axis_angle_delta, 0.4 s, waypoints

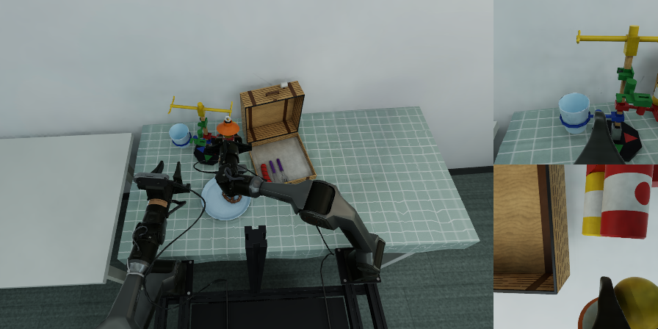R 405 92 208, 95 2 -31, 0 100 5, 33. L 269 264 260, 98 -13 -14, -13 -99 -5, 44. Camera -155 49 981, 50 -1 -87, -7 -100 -2

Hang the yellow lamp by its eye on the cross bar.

right position: 0.9 -0.3 -0.5; rotation: -0.28 -0.96 0.09 2.1; gripper: 0.0
left position: 0.2 0.0 -0.3; rotation: -0.28 0.94 -0.19 1.3; gripper: 4.5
